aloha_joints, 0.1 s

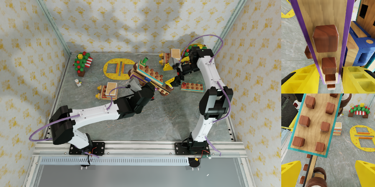R joints 2 107 104 -88 -63 -91, 338 -145 264, -5 89 -46, 100 4 -2, 86. L joints -62 87 65 -6 -40 -81, 278 -45 249, 87 -34 -36, 12 -56 82, 31. Camera -165 3 954, 49 -1 -87, 0 -100 1
[-1.078, 1.522, 1.129, -0.100, -0.700, -1.407, 0.34, 0.027, 1.873, 1.813, -1.537, -1.092, -1.586, 0.93]

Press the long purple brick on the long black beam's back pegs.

[-1.071, 1.502, 1.286, -0.444, -0.733, -1.242, 0.00, 0.027, 1.873, 1.813, -1.537, -1.092, -1.586, 0.93]
